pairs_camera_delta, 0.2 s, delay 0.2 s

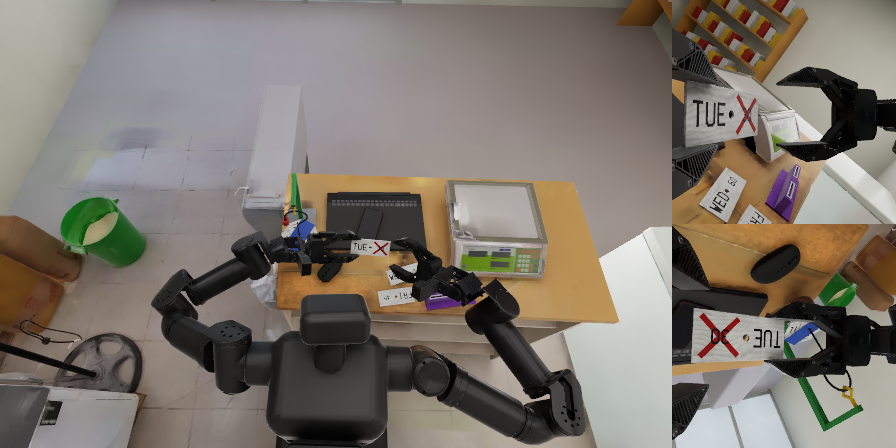R 178 92 1144, -67 -33 67, 5 -92 -39, 82. L 68 72 1174, 98 -4 22, -6 91 40, 55. Camera 1255, 0 -48 -88

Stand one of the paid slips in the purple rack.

R: position x=-12 y=-6 z=+17 rotation rx=-0.3 ry=+0.0 rz=+1.1 grip=+1 | L: position x=+0 y=+0 z=+0 rotation rx=+0.0 ry=+0.1 rz=+0.0 grip=-11
